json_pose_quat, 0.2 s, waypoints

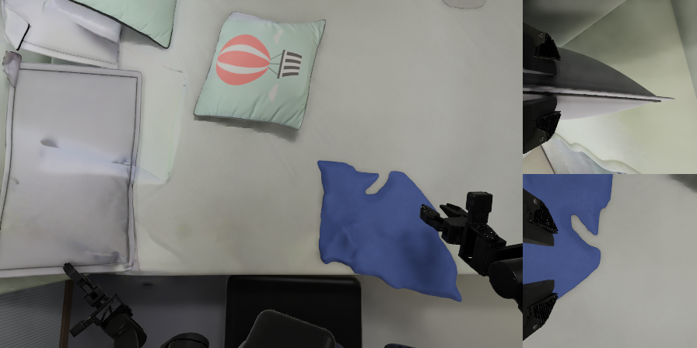R 387 -412 214, 50 14 -86, 6 -99 -12, 40. L 173 764 96, 71 67 20, 9 -37 92, 27. Camera 304 1 1337, 16 9 -98, 2 -100 -8
{"right": {"position": [0.387, -0.412, 0.214], "rotation": [0.068, -0.964, -0.013, -0.258], "gripper": 0.040}, "left": {"position": [0.173, 0.764, 0.096], "rotation": [0.184, 0.346, 0.529, 0.753], "gripper": 0.027}}

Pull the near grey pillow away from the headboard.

{"right": {"rotation": [0.067, -0.964, -0.013, -0.258], "gripper": 0.041}, "left": {"position": [0.170, 0.734, 0.128], "rotation": [0.179, 0.353, 0.546, 0.738], "gripper": 0.000}}
